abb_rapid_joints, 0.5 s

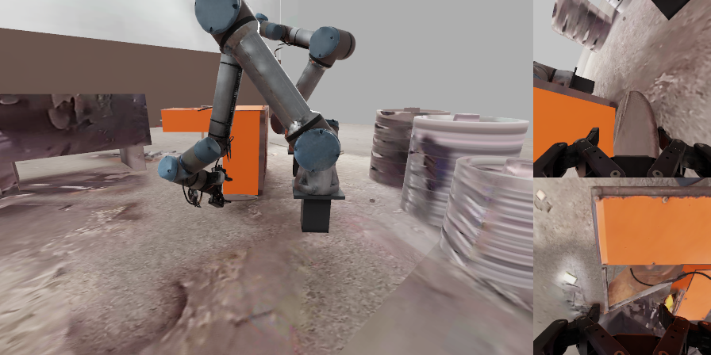R joints 44 -127 111 -94 -70 -42, 371 -384 562, 47 1 -88, 0 100 1, 88. L joints 80 -53 129 -131 -141 22, 326 189 81, -47 -71 -52, 0 59 -81, 88. Camera 128 1172 453, 5 -95 -30, -100 -5 0
T_ROB_R: MoveAbsJ [43.9,-126.5,110.5,-93.6,-70.0,-42.0], vmax, fine, tool0;
T_ROB_R: g_MoveTo 87.6;
T_ROB_L: MoveAbsJ [80.4,-53.0,128.7,-131.4,-141.2,22.4], vmax, fine, tool0;
T_ROB_L: g_MoveTo 87.6;

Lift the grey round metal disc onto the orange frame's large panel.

T_ROB_L: MoveAbsJ [83.9,-49.8,129.4,-130.9,-148.8,31.8], vmax, fine, tool0;
T_ROB_L: g_MoveTo 83.2;
